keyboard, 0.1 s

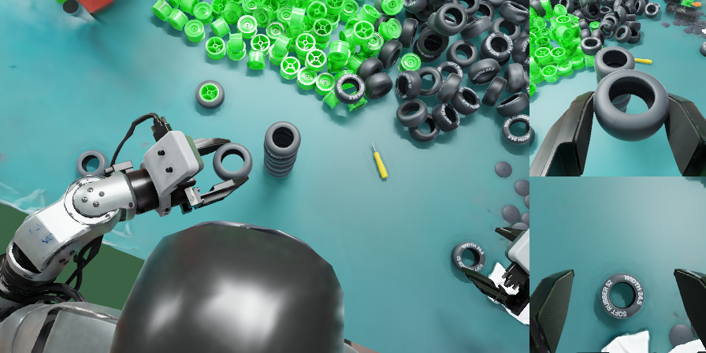R 315 635 26, -45 76 47, 71 -1 70, 71. L -42 539 133, 84 38 38, 42 -3 -91, 47. Camera 722, 0 98 21, 100 0 0

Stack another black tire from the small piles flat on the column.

R> d3 f2 s2 L> d3 s1 i1 e1 x10
